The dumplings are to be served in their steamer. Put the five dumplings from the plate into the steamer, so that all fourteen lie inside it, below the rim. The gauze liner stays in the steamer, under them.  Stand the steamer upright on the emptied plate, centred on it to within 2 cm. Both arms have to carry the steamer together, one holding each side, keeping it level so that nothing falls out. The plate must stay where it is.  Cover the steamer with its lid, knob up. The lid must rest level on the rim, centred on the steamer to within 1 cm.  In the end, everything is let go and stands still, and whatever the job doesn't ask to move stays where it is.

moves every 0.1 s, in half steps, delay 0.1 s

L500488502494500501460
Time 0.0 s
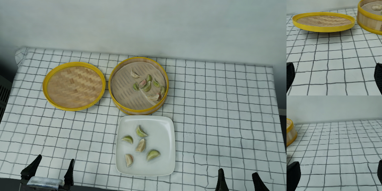C568 R574655249507526596599507491100 L428661259506539592598513488093

L502476504486500501460
L507452513474502502468
L510432523464502503487
L525430532462510505500
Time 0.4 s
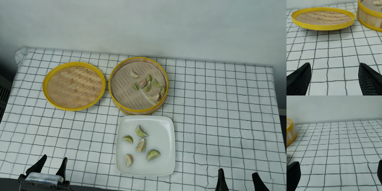C568 R574655249507526596599507491100 L429653261506553585598513485055

L537438537462516505500
L557456535464526507500
L569466532466530507500
L577474529468532507500
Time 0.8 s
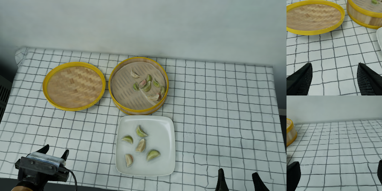C568 R574655249507526596599507491100 L438646267515569571594512468055

L581478529470534507500
L558486519480524506500
L561492515482524506500
L574494516479526508500
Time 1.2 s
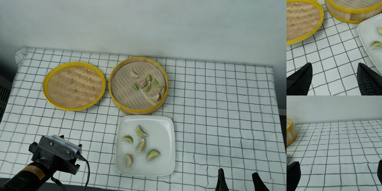C568 R574655249507526596599507491100 L447644270521577560588512454055

L563494515482522506500
L567496512483522508500
L575504510481524510500
L569500508483522508500
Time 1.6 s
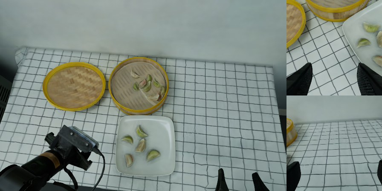C568 R574655249507526596599507491100 L460644272525585546579509440055

L571506506483522510500
L577510503483524512500
L576510501485524509500
L578514495485524511500
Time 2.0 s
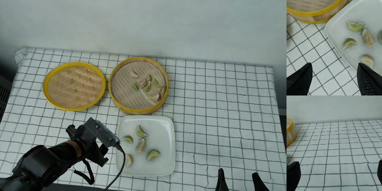C568 R574655249507526596599507491100 L472646273525590535571508430055

L580518491485526513500
L579520489485526513500
L579524485485524513500
L578528479485524513500
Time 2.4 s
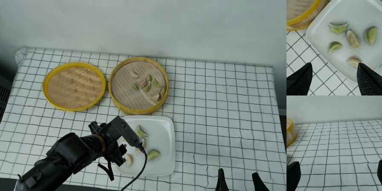C568 R574655249507526596599507491100 L484650272522595524560506420055

L580530477485526515500
L576530473487524515500
L566528472489522513500
L554524473493518511500
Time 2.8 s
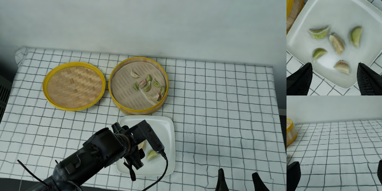C568 R574655249507526596599507491100 L496655268517597514549504413055

L542520478493514509500
L535514483495512508500
L523508488497508506500
L519506488496508504500
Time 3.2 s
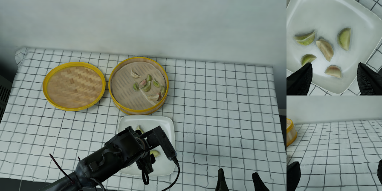C568 R574655249507526596599507491100 L501658265514598510544503410055

L517506490498506504500
L517508490498506504500
L517508488498508504500
L517506488498508504500
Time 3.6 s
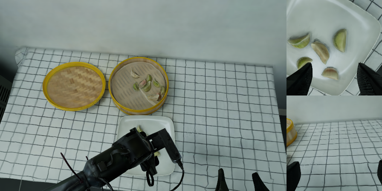C568 R574655249507526596599507491100 L504660264513599509542503409055

L517506490498506504500
L513504493498506502500
L508502495
L504498496
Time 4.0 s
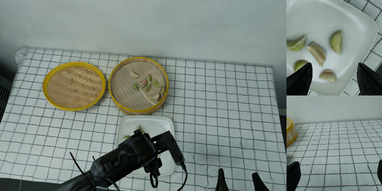C568 R574655249507526596599507491100 L505661263512599508540503408055

L504498498
L504498498
hold
hold
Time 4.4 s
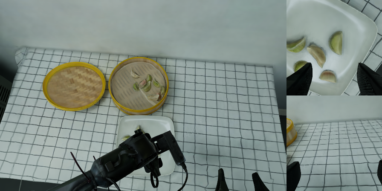C568 R574655249507526596599507491100 L506660263512599508539503408055

hold
hold
hold
L504520502498500504500
L508542503497498506500
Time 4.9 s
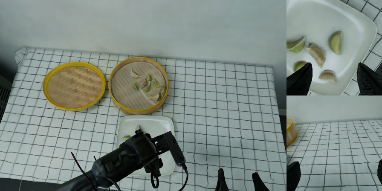C568 R574655249507526596599507491100 L506661263512599508539503408055

L510566505495498508500
L515580507493498511500
L517582509495498508500
L513560507497498506500
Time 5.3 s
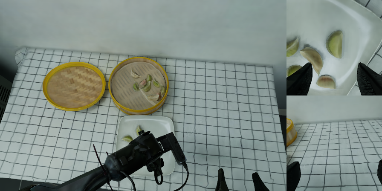C568 R574655249507526596599507491100 L507673263504600503538501408055

L513548507
L511542507
L511544507
L506542503500498500500
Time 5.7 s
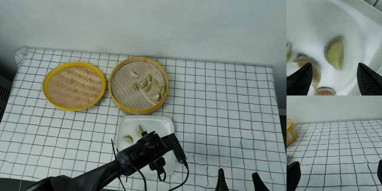C568 R574655249507526596599507491100 L509680264503600503538501408055

L502538500
L500530500
L500524500
L498522500
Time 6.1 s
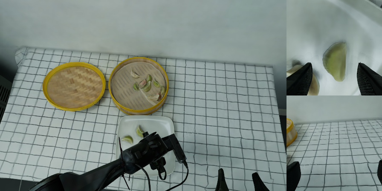C568 R574655249507526596599507491100 L509685265502600502538501408055

L498524498
L498524498
L498524498
L498518498
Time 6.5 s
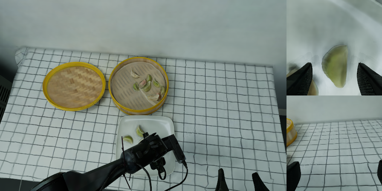C568 R574655249507526596599507491100 L509688265502600502538501408055

L496512498
L496508498500498500495
L496506498500498500495
L498506498500498500490
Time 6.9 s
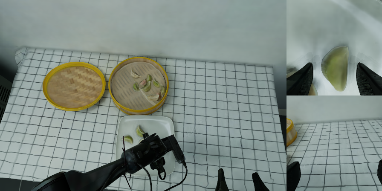C568 R574655249507526596599507491100 L509689265502600502538501408051

L498506498500498500490
L498504500500498500490
L498504500500498500490
L498502500500498500490
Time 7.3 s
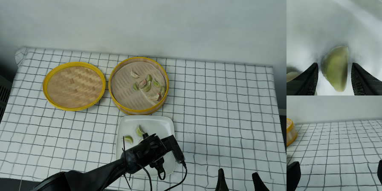C568 R574655249507526596599507491100 L509689264502600502538501408036

L500500500500500500490
L500500500500500500490
L500500500500500500490
L500500500500500500490
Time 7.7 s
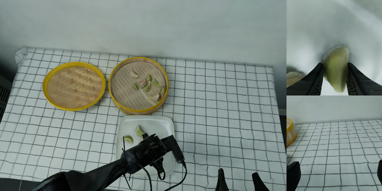C568 R574655249507526596599507491100 L509689264502600502539501408027

L500500500500500500495
L500500500500500500495
L500500500500500500495
L500500500500500500505
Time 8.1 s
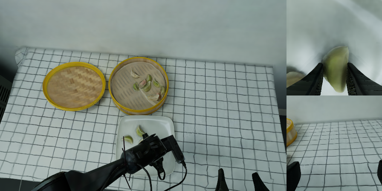C568 R574655249507526596599507491100 L509689264502600502539501408027

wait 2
L500480500
L500462500502500498500
L498420504506502495500
L501382508507506493500
L493372531511508493500
L482378552514512495500
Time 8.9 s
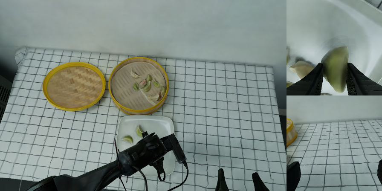C568 R574655249507526596599507491100 L509676265505600505538503407027

L472414573514512499500
L465444585512512501500
L465464583512510501500
L465476585512512499500
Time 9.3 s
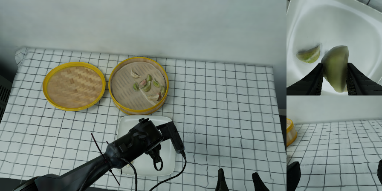C568 R574655249507526596599507491100 L504666279506599511532509406027

L467484585510512499500
L468488589510512499500
L470490591512510499500
L470488591512510499500
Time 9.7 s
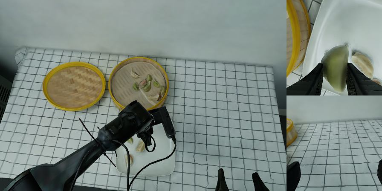C568 R574655249507526596599507491100 L499665290507599514528512405027

L472488593512510497500
L472488595512512497500
L472488595512512497500
L472488593512512497500
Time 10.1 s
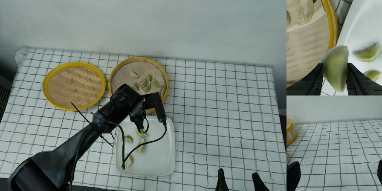C568 R574655249507526596599507491100 L493665307508598520523518404027

L472486591512510497500
L472486589512510497500
L471486587512510497500
L471490587512510497500
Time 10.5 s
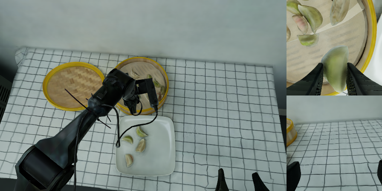C568 R574655249507526596599507491100 L488665321509596526518524405027

L471492585512510495500
L473492583512510495500
L474510576508510497500
L480526570506510497500
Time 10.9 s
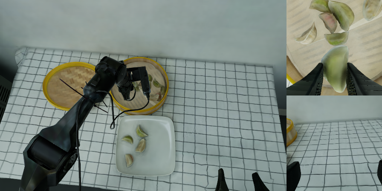C568 R574655249507526596599507491100 L483667335512595530514528405027

L485532554502508500500
L491538535498506500500
L498534520496504500500
L501530512
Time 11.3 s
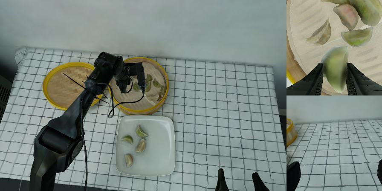C568 R574655249507526596599507491100 L482675340511595529511528405027

L503524508496502500500
L501516508
L501506508
L501502506
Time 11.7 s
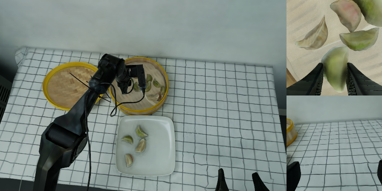C568 R574655249507526596599507491100 L482681341510596526511525404027

L501502508
L503502508
L503504510502500498500
L503506508
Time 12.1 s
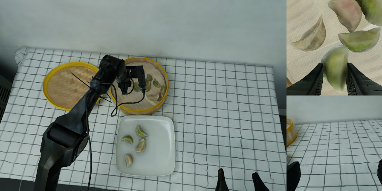C568 R574655249507526596599507491100 L482682341510596526511525404027

L503504508500502498514
L501500506500502498510
L501498506500502498505
L500494502
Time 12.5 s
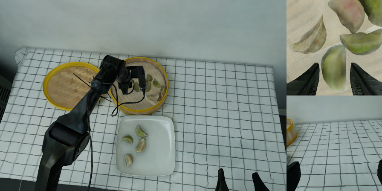C568 R574655249507526596599507491100 L482684342510596526510525404037

L500490502
L500488502
L500490502
L500490502
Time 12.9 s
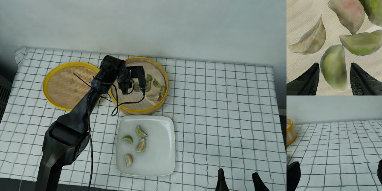C568 R574655249507526596599507491100 L482683342511596526510525404037

L500494500
hold
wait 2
L498480498502500498500
L497460494504500498500
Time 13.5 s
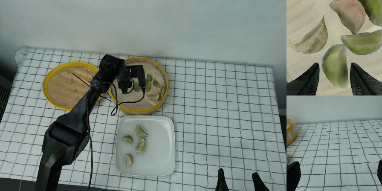C568 R574655249507526596599507491100 L482681342512596526510525404037

L496428476506504497510
L497406460508508499510
L500426436500514502506
L503454421495518506500
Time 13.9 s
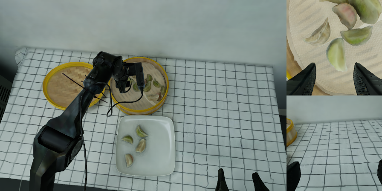C568 R574655249507526596599507491100 L481668338513595530508529405046

L507482415489520509500
L508500409489522509500
L506506407491522509500
L506506405493522507500
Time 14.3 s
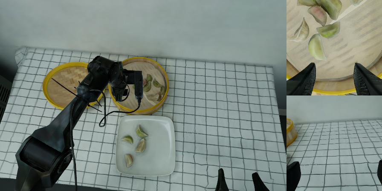C568 R574655249507526596599507491100 L481666323511597522496522403046

L507504439496516504500
L509504441498516502500
L508506433498516502500
L509506417498520504500
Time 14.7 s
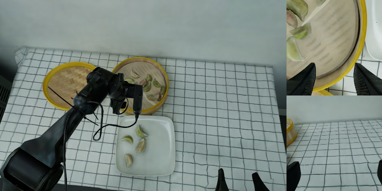C568 R574655249507526596599507491100 L481666310511598517485519403046

L509504441500516502500
L509506439500516502500
L506506431498516504500
L505508417498520504500
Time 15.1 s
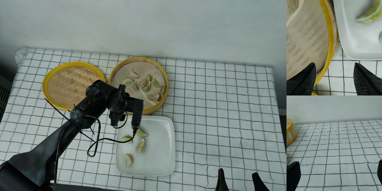C568 R574655249507526596599507491100 L481666300511598515478517404046

L507506439498516504500
L505506445500516502500
L503506446500514502500
L503508442500514504500
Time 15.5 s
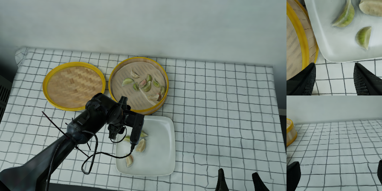C568 R574655249507526596599507491100 L482666290510599513470515406046

L504508449500512504500
L503506460500512504500
L500506474500508502500
L498506480502508502500
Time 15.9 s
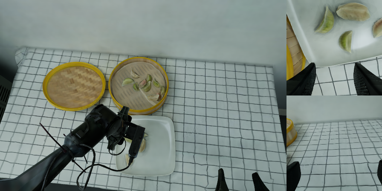C568 R574655249507526596599507491100 L482666282510599511464514408046

L498506480502506502500
L500506480502506502500
L502506480500506502500
L500506482500506504500
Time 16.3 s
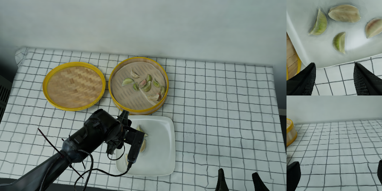C568 R574655249507526596599507491100 L482666279510599510462513408046

L500506482502506504500
L499506484502506502500
L497506490
L498506498
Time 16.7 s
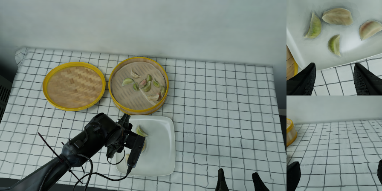C568 R574655249507526596599507491100 L482666277510599510460513409046

L500504500
L500504500
L500504500
hold
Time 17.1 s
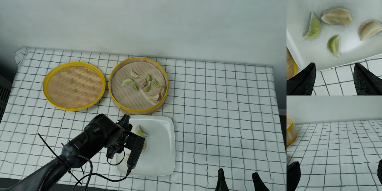C568 R574655249507526596599507491100 L482667277510599510460514410046

hold
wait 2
L502516502496498504500
L506532505493496507500
L511558511489494509500
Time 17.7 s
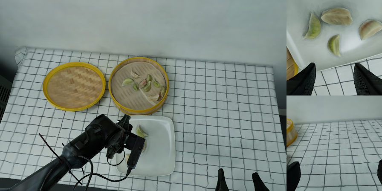C568 R574655249507526596599507491100 L482670277508599509459511409046

L515570515489490509500
L517566515491490507500
L515556513494492505500
L513546511
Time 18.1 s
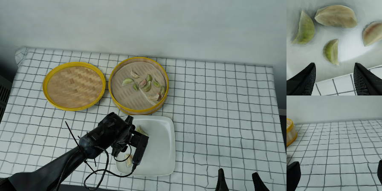C568 R574655249507526596599507491100 L484680278503600504462504408046

L509538509
L507534507
L502532504
L500528500
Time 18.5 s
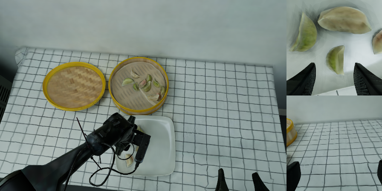C568 R574655249507526596599507491100 L485684279504600505462506408046

L500526498
L500524498
L498526498
L498526498
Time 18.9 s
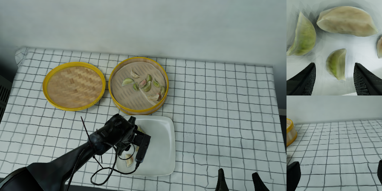C568 R574655249507526596599507491100 L485687280503600505462506408046

L498520498
L498514498
L498510496496498502495
L498510496496498502495
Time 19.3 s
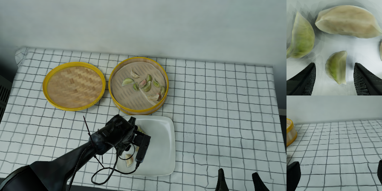C568 R574655249507526596599507491100 L485688280503600505462506408045

L498510496496498502490
L500506498498498502490
L500502500498498500490
L500500500498498500490
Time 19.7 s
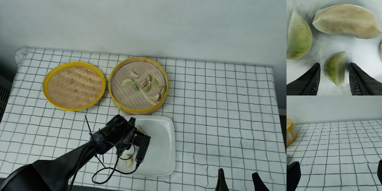C568 R574655249507526596599507491100 L485689279502600504463505407030

L502500502500498500490
L502498502500498500490
L502498502500500498490
L502498502500500498490
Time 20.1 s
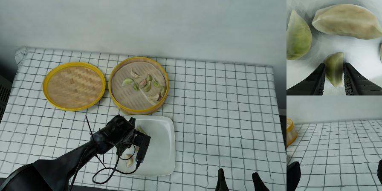C568 R574655249507526596599507491100 L485690279502600504463504407022

L502498502500500500495
L502498500500500500495
L500498500500500500495
L498500498500500500505
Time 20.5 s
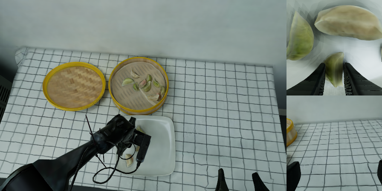C568 R574655249507526596599507491100 L485689280503600504463505407021

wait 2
L498480498
L498462498502500498500
L500426500505490494500
L502396504507482491500
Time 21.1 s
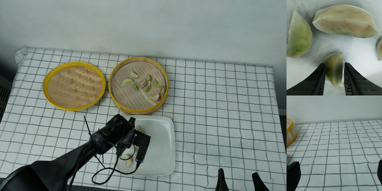C568 R574655249507526596599507491100 L485685279503600504464505407021

L500388518507468489500
L494394529505460490500
L488418551505456490500
L484438568505454490500
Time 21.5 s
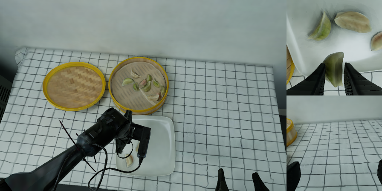C568 R574655249507526596599507491100 L485668285508599510485511402021

L487460557503466492500
L487478561501466494500
L488494569501466494500
L489498563501468494500
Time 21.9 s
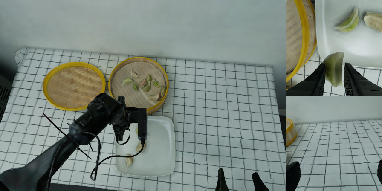C568 R573655249507526596599507491100 L483664294509599513501513401021

L488498571501468494500
L489496577501464492500
L490496569501468492500
L486496571501466492500
